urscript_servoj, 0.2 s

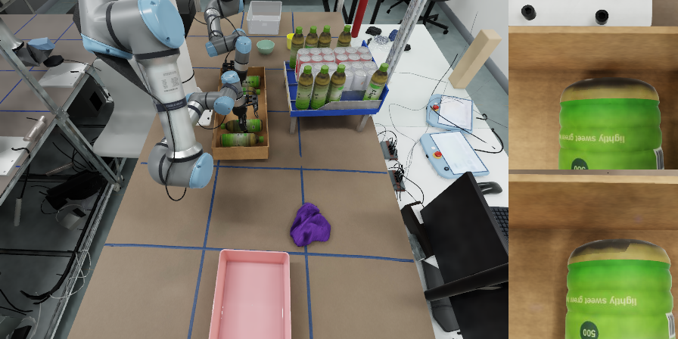R joints 17 -69 108 -84 91 75, 316 -158 26, 17 1 -98, 7 -100 1, 64. L joints -19 -121 -102 -91 -112 -260, 250 107 27, -18 -1 -98, -6 100 0, 64. Camera 436 -1129 1015, -5 58 -81, 100 5 -3
servoj([0.2935, -1.1985, 1.8852, -1.4696, 1.5838, 1.3105]) # right
rq_move(69) # right
servoj([-0.3248, -2.1168, -1.7756, -1.5846, -1.9605, -4.5405]) # left
rq_move(70) # left

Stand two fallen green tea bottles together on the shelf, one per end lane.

servoj([0.2888, -1.2104, 1.9048, -1.4662, 1.5653, 1.3625]) # right
rq_move(184) # right
servoj([-0.3173, -2.1041, -1.8019, -1.5838, -1.9326, -4.5419]) # left
rq_move(186) # left
